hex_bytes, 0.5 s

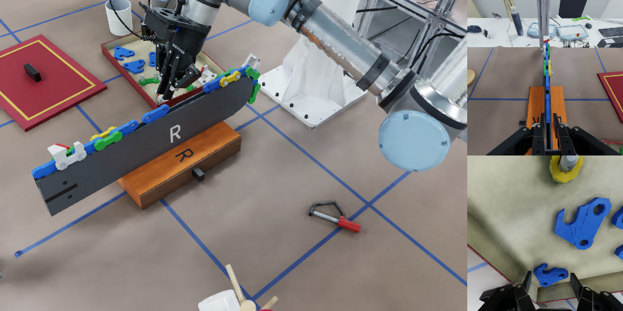R -178 885 1293, -10 88 46, -98 0 -21, 76. L -108 663 765, -36 88 -31, -66 0 75, 20. Camera 904, 5 75 66, 100 -7 0

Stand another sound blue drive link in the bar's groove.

7FB7FE80C80080080097E800800800800800800C52
